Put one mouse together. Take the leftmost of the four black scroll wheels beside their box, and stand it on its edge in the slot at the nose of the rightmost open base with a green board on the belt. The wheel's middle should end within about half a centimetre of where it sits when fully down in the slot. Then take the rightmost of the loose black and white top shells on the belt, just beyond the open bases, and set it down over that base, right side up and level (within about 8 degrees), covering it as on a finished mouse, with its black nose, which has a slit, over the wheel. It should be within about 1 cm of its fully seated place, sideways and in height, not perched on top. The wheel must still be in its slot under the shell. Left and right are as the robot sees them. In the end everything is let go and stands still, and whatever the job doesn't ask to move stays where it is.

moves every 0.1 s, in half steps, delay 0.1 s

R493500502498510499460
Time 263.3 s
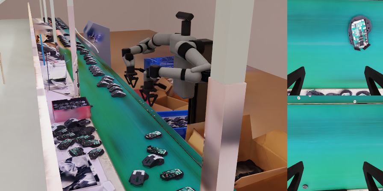C520 R478668758505600497532496405089e513609835 L507667670499600499537499407089e584610638

R484498503496520499460
R478500507495524496464e498462510
R478502509495524496484e497454509
R467498514498526499500
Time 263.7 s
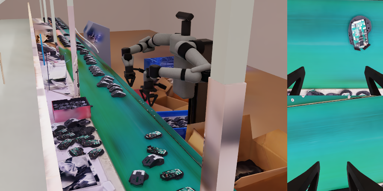C520 R476668758508599493519492402039e513606836 L507667670499600499537499407089e584610638

R466496511497526501500
R471500509494526498500
R473502509495526496500
R472504511497526497500
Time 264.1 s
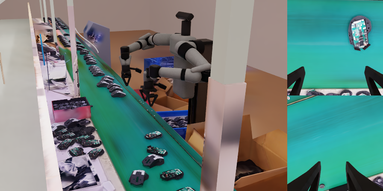C520 R469667760506599489501489401037e513601838 L507667670499600499537499407089e584610638

R471502509494526498500e499480502
R474502507495526496500e499480502
R473504509497526497500
R470498506494526498500
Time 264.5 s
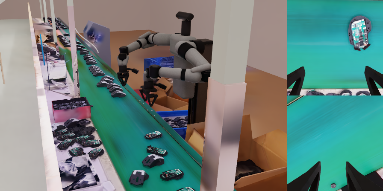C520 R463668762506599485480487403037e513598838 L507667670499600499537499407089e584610638

R472500507494524498500
R472504507496524499500
R470504506494526498500
R471504504494526498500
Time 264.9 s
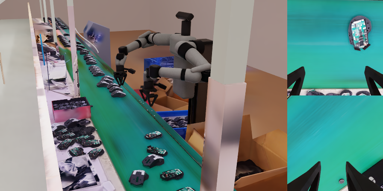C520 R458669763505598482465485408037e513597838 L507667670499600499537499407089e584610638

R473504505494526498500
R473504503492526497500
R471506504495526496500
R471506504495526496500
